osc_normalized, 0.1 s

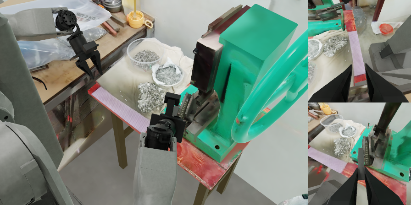R 469 -154 124, 68 34 -65, 45 -89 1, 16. L 445 182 106, -11 -76 -65, -99 14 1, 33. Camera -7 -512 1004, 45 41 -80, 69 -73 1

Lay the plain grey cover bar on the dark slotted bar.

[0.030, -0.009, 0.000, 0.011, 0.003, -0.036, 1.00, 0.000, 0.000, 0.000, 0.000, 0.000, 0.000, 0.24]
